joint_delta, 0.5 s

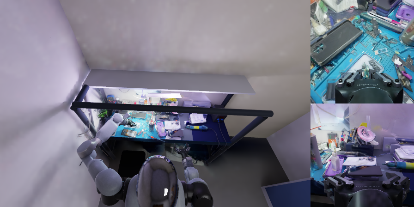R joints -106 73 31 127 12 -14 -1, 416 -219 109, 95 14 -29, 15 -99 0, 102. L joints 12 -40 37 -69 -37 38 41, 627 235 23, 33 -41 -85, -78 -63 1, 18. Camera -64 15 1239, 64 1 -77, 4 -100 2

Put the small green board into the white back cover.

L503499505507498495493487
